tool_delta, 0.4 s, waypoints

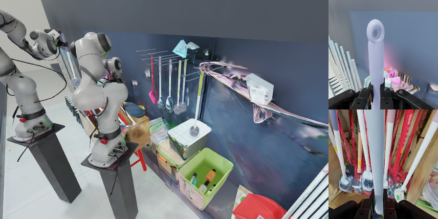R -415 572 1212, 4 91 -41, 55 33 77, 15. L -922 163 1490, 0 30 95, 100 0 1, 12. Camera 1408, 0 50 87, 100 0 0

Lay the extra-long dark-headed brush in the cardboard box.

R552520554504499503485 L500500500500500500488
